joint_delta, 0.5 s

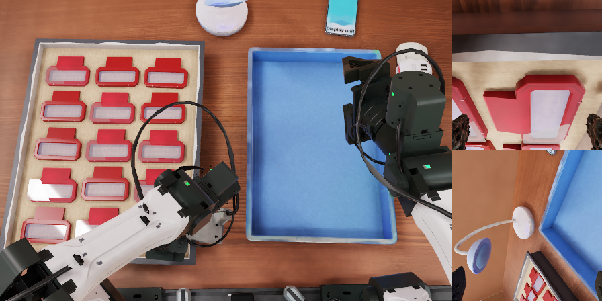R joints 8 66 47 -15 -7 84, 355 -184 222, 80 22 -56, -53 -18 -83, 90. L joints -49 84 46 -63 -15 46, 148 146 65, 5 31 -95, -99 10 -2, 79. Camera 35 22 888, 30 0 -95, -1 -100 -1

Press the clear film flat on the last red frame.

R500500500500500500501 L514458633365499516512
